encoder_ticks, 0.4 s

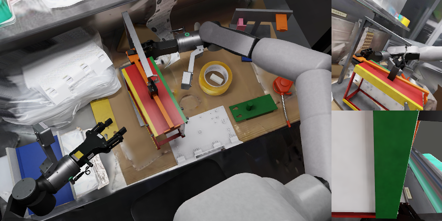R joints 70 35 -106 -51 -32 -47 -47, 557 -48 183, 29 96 0, 5 -2 100, 21. L joints -27 76 52 -111 -84 10 -39, 375 100 214, 27 -94 -21, -81 -34 49, 57. Camera 135 75 1077, 24 -13 -96, -49 -87 0
2844,2449,840,1469,1684,1514,1514,21,1745,2911,2643,784,1092,2160,1604,57

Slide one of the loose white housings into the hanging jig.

2838,2305,818,1702,1538,1382,1333,0,1714,2860,2636,810,1244,2069,1617,58
